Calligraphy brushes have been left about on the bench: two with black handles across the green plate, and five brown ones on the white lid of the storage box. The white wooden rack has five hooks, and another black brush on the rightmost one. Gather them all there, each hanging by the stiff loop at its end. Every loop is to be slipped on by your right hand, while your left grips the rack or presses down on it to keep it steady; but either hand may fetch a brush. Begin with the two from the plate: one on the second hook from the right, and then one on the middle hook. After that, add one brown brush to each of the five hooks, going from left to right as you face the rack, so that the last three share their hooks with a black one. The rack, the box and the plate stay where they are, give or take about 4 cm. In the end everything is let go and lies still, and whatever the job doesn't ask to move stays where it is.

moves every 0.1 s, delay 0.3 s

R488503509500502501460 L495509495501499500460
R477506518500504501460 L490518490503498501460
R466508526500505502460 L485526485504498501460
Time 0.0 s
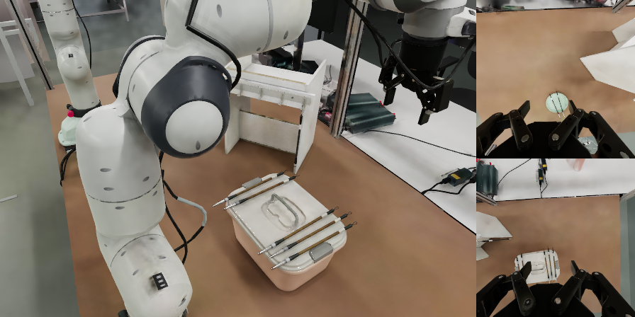C538 R590595403509600503544499410088e479553352 L459616632494600492541495409088e355552586

R468507522500505501460 L485522485504498501460
R465506520500505501464 L483522484505498500460
R464506519499506501474 L481522484507497500469
R462507521499507501485 L479525483507497500479
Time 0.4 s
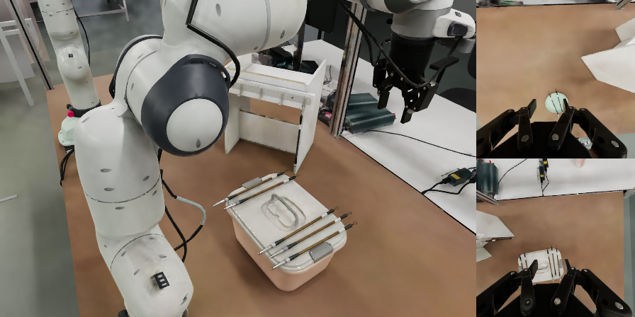C538 R584598410506600502542499409054e478553353 L458622629493599492542496409053e353551585

R468506516499506500495 L481520485507497500490
R468506517499506500500 L480521485507497500500
R467507517499507500500 L480523485507497501500
R464508521499508501500 L479526483507497501500
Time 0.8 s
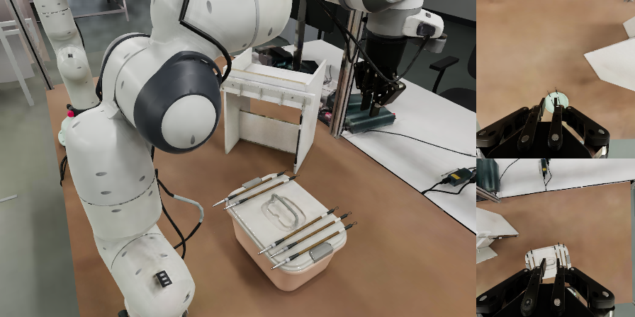C538 R574600418504600502537500407028e474552352 L454630625492600495544500410022e349550582

R470506516499506500500 L483521486506498500500
R469506518499506500500 L483521486507498500500
R468507519499507500500 L482522486507497500500
R464508522499508501500 L480524484508497500500
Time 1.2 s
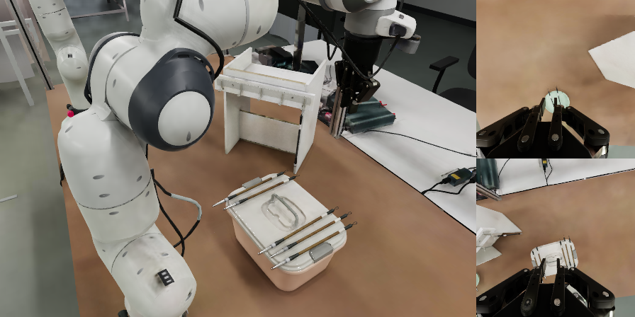C538 R565602425501600501532500405028e472551352 L450637620489599499546504411023e345550580

R470506517499507500500 L483519487507497500500
R469506518500507501500 L483520486507498500500
R467506519500507501500 L482521486507497500500
R463507522500508501500 L481524485507497500500
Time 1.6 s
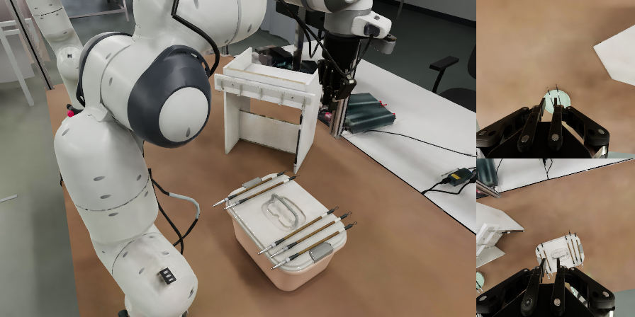C538 R556605432500600499527499404028e470551353 L446645616488599503549509413023e343549578

R469506519501507501500 L484519488507498499500
R467506520501507501500 L484519487507498499500
R466507521501507502500 L483520487507498499500
R462508524501508502500 L482522485507497499500
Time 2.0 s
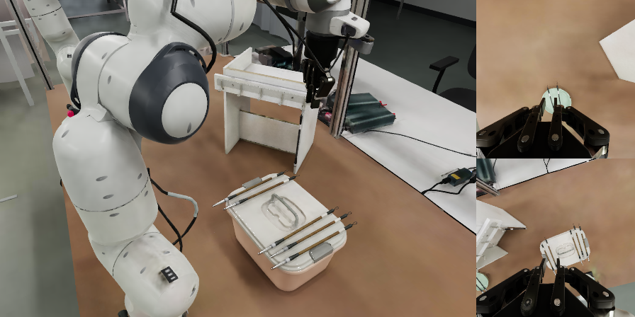C538 R547607439499600497522498402028e468551353 L441652612486599506551513415023e341549576

R469506519501507502500 L484518487507498499500
R468506520502507501500 L484518487507498499500
R467507521502508502500 L484519487507498499500
R463508524502508502500 L482522485507498499500
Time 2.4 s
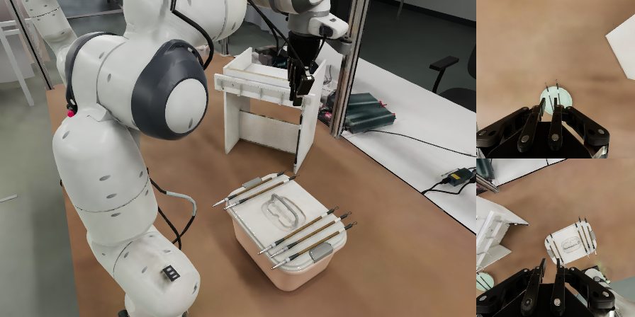C538 R537609446497600497516497401028e467551354 L437659608484598510553517417023e339549575

R469507519501507502500 L485518488506499499500
R468507520501507501500 L484518488506499498500
R467508522501507502500 L484519487507498498500
R464509526501508502500 L482522486507498498500
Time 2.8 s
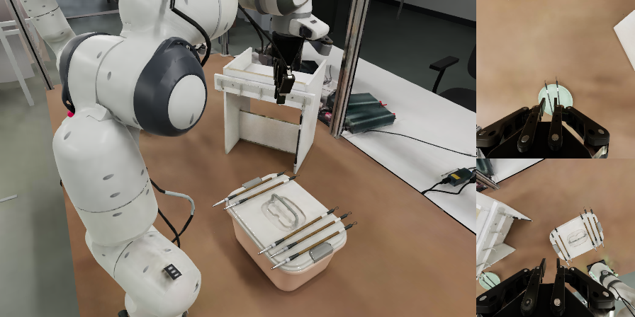C538 R527611453495600498511498401028e466551355 L433666603482597514554521419023e338549573

R471508521501506502500 L485517488506499498500
R470509523501506502500 L485517488506499498500
R469509524501507502500 L485518488506499498500
R464510527502508502500 L483521486507498498500
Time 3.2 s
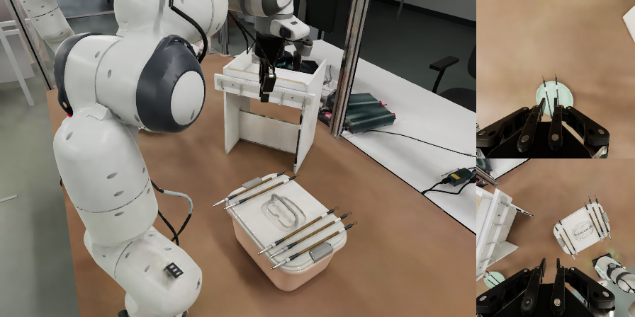C538 R517614459494600498506498400028e465551356 L428674599481597517556525421023e338549572

R471508522501507502500 L486517488506499498500
R469509522501506502500 L486518487506499498500
R468509524501507502500 L486520487506499498500
R464510527501507502500 L484523486506499498500
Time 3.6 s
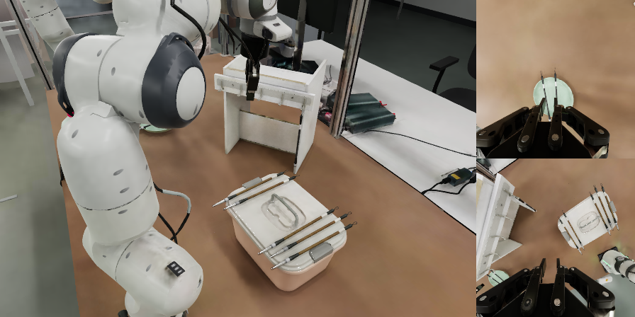C538 R508616466493600499501499400028e464551358 L424680595481596520557528423023e338549572

R471508523501506502500 L488520488505499498500
R470508524501506502500 L487521488504499498500
R469507525501507503500 L487523487504499498500
R466507528501507503500 L486525486504500498500
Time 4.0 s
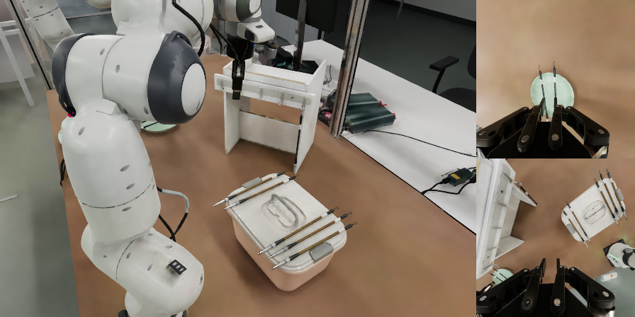C538 R498619473492600499496499400028e464552360 L419687591480595524558531425023e339549571

R471505525501506503500 L488522488504500498500
R474504524501506502500 L491520490503500498500
R479503522501505502500 L493518493503500498500
R481502520501505502500 L495516495502500498500
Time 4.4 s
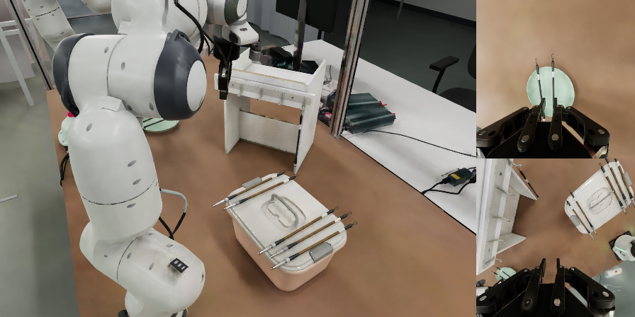C538 R489622479491600500492499400028e464552363 L414693588480594526559533426023e341549571

R484501518501505502500 L496515496502500498500
R486500516501504502500 L497512497502500498500
R489499514500504502500 L498510497502501498500
R490499513500503502500 L498508497
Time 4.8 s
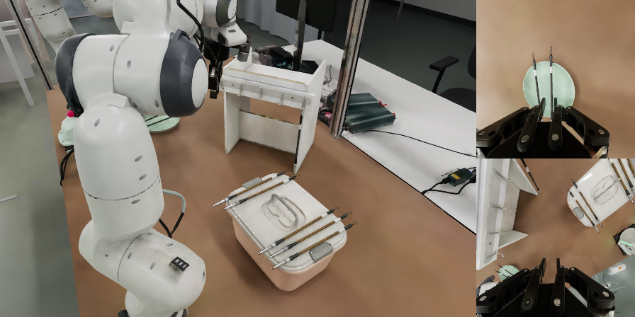C538 R482624484490600501488500401028e464553366 L412699586480594527560534427023e344549571

R491499512500503502500 L499507498
R491499511500503502500 L499507498
R491499511500503502500 L499507498
R493499510501503502500 L500506498
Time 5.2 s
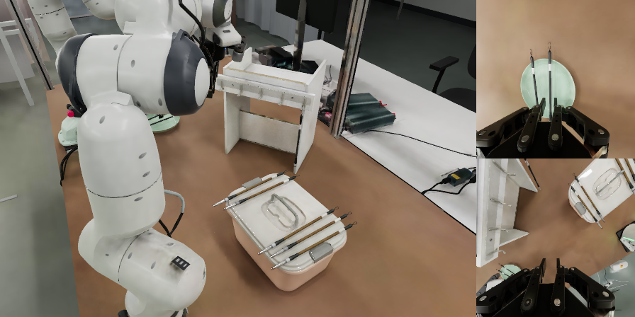C538 R479624486489599501487500401028e464554367 L410701585480594528560534427023e346550572

R495498508 L501504499
R497497507 L502502500
R497497505 L502501500
R497497505 L502500500
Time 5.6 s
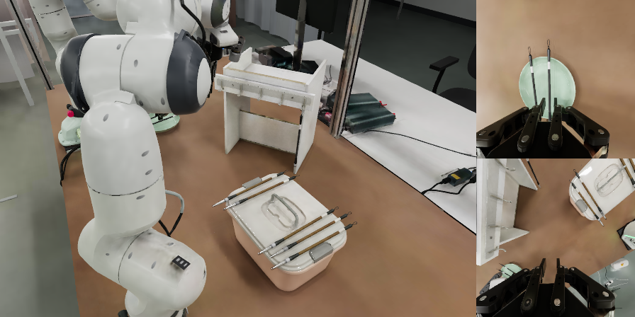C538 R478625488489599502486500401028e465554368 L410703585480594528560534427023e347550572

R497497505
R498498505
R498499503
R499500502 L500499502
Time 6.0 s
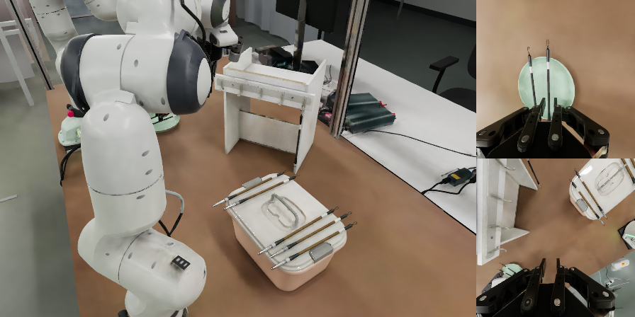C538 R478625488489599502485500401028e465554369 L410703584481594529560534427023e347550572

hold
hold
hold
hold
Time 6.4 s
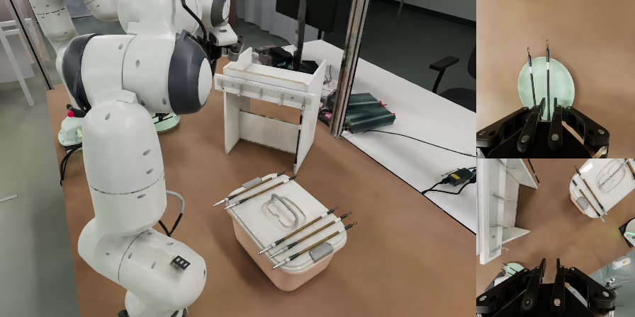C538 R477624489488599502484500401028e465554369 L410703585482594529560534427023e347550572

hold
L495510505
L489521510
L488526510
L488529508
L493526504
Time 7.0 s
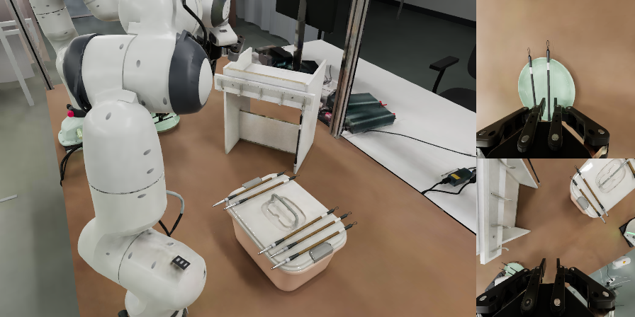C538 R477624489488599503484500401028e465554369 L409705586483594530560534427023e349550573

L497522502
L499515501
L501510500
L503506500499498501477
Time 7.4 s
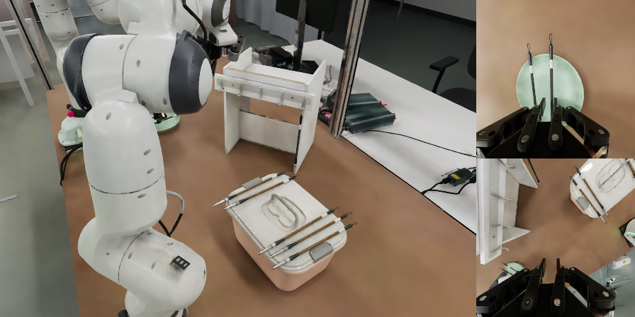C538 R477624489488599503484500401028e465554369 L406711589483594530559534427023e353551575

L504504501500499500477
L504504501500499500481
L504504501499499500491
L504504500499499501493
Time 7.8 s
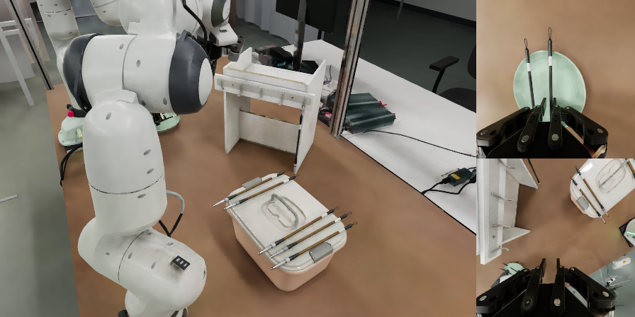C538 R477624489488599503484500401028e465554369 L405712588483594530560534427009e355551577

L504504500499499501493
L504504500499499501493
L504504500
L504504500
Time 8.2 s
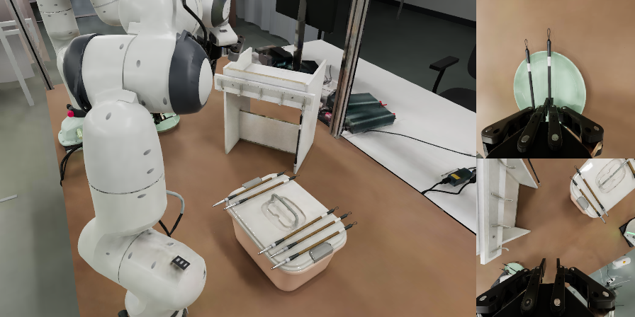C538 R477624489488599502484500401028e465554369 L405712589483594530560534427006e354551576

L504504500
L504504500
L507494496500500500493
L511483492501502500493
L521470477504507498493
L529457463507512497493
L528455456509514497493
L524457455509515497493
L519462459509513497493
L510473471506509498493
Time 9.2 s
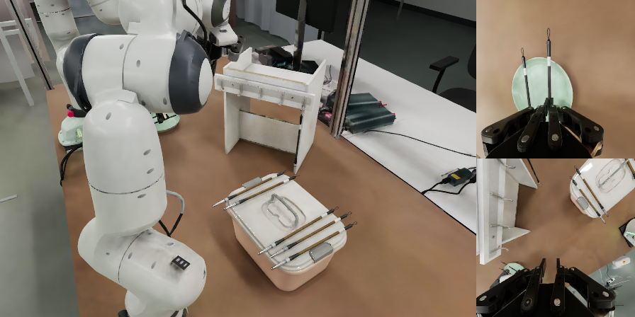C538 R477624489488599502484500401028e465554369 L413705581489593534555534424007e351550573

L509476471506507499493
L509476468505508499493
L512474462506509498493
L509477468505507499493
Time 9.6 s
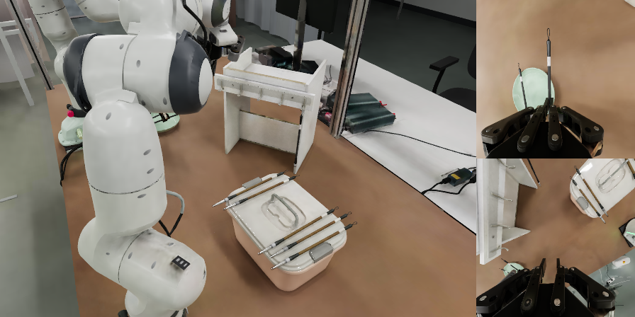C538 R477624489488599502484500401028e465554369 L420697570499591541546537419007e345550568

L509476467506508498493
L510476466506508498493
L512474462506510497493
L509477469505508498493
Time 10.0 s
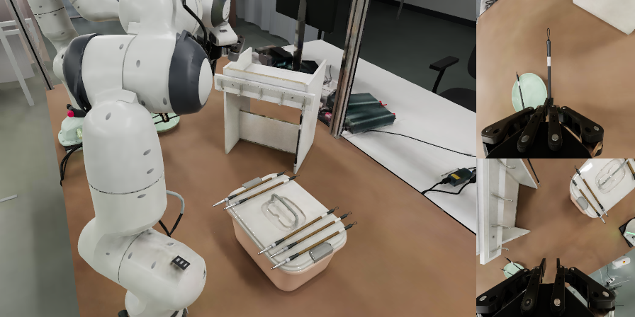C538 R477624489488599502484500401028e465554369 L424692560506590544539539416006e343550566

L509477468505508498493
L510476467506509497493
L513474463506511497493
L509479469505508498493
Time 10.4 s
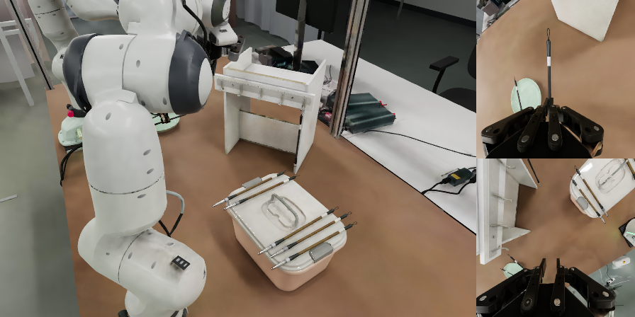C538 R477624489488599502484500401028e465554369 L428687550513588546532540414006e342550564

L509480467504508498493
L510480465504508498493
L512478460504510498493
L508482466504507499493
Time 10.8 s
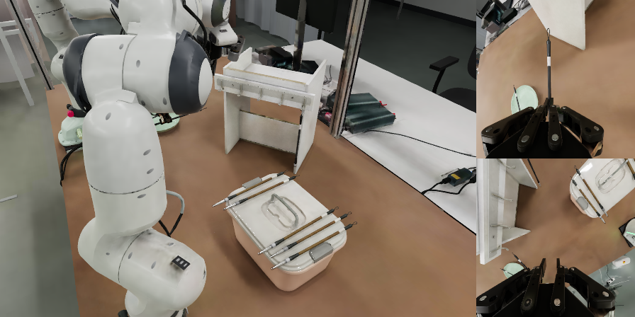C538 R477624489488599502484500401028e465554369 L432680541522586547525541412006e341550563

L509482465503507499493
L510481464503508499493
L513479460503509498493
L509483467503507499493
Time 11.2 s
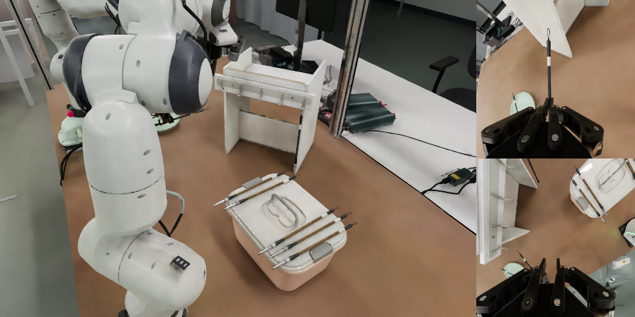C538 R477624489488599502484500401028e465554369 L436675531530584546519542411006e342550562

L510482466502507499493
L511481464502507499493
L514478461501508499493
L510483467502507500493
